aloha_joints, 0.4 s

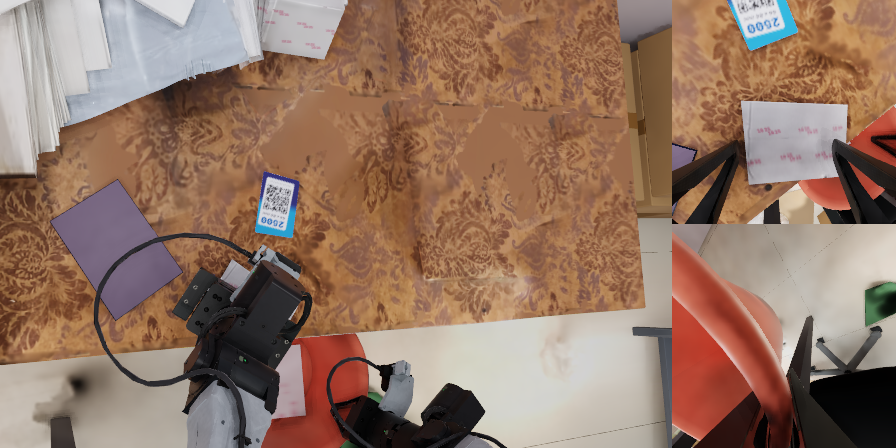R joints -54 96 10 -10 -16 -23, 99 -225 -89, 17 24 -95, -50 -82 -30, 17. L joints -33 95 47 -20 8 -2, 275 -37 21, 24 -32 -92, -56 -82 14, 98. Camera 299 195 856, 9 -41 -91, -5 -91 41
[-0.572, 1.654, 0.818, -0.341, 0.139, -0.030, 0.99, -0.946, 1.678, 0.181, -0.171, -0.284, -0.409, 0.17]

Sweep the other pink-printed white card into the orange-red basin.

[-0.754, 1.697, 0.817, -0.317, 0.082, -0.206, 1.00, -0.946, 1.678, 0.181, -0.171, -0.284, -0.409, 0.00]
